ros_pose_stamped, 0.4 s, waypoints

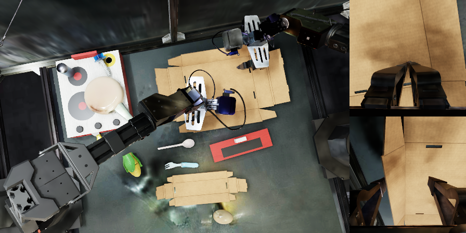R 336 -187 39, -1 31 -95, -100 1 1, 64. L 204 -44 15, 1 -31 -95, -97 23 -9, 0. Camera 131 54 767, 7 -2 -100, -19 -98 0
right_pose: {position: {x: 0.3355, y: -0.1875, z: 0.0391}, orientation: {x: -0.696, y: 0.701, z: 0.116, w: 0.108}}
right_gripper: {position: 0.0638}
left_pose: {position: {x: 0.2042, y: -0.0436, z: 0.0147}, orientation: {x: 0.609, y: -0.777, z: 0.128, w: 0.092}}
left_gripper: {position: 0.0000}

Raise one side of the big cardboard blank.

right_pose: {position: {x: 0.3151, y: -0.1818, z: 0.0369}, orientation: {x: -0.706, y: 0.689, z: 0.067, w: 0.151}}
right_gripper: {position: 0.0635}
left_pose: {position: {x: 0.2013, y: -0.0287, z: -0.0112}, orientation: {x: 0.612, y: -0.780, z: 0.099, w: 0.082}}
